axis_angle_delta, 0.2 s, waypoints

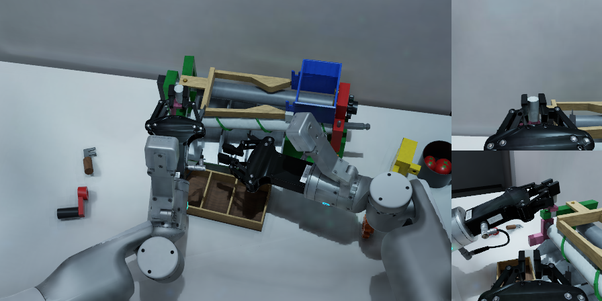R 602 58 134, 25 96 -14, 97 -25 0, 11. L 661 145 192, 97 7 24, 6 -100 5, 14. Camera 103 -15 1043, 48 8 -87, 15 -99 0

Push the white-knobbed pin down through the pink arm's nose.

right position: 0.0 0.0 0.0; rotation: 0.64 -0.73 0.22 0.1; gripper: 1.0
left position: 0.0 0.0 -0.4; gripper: 0.0
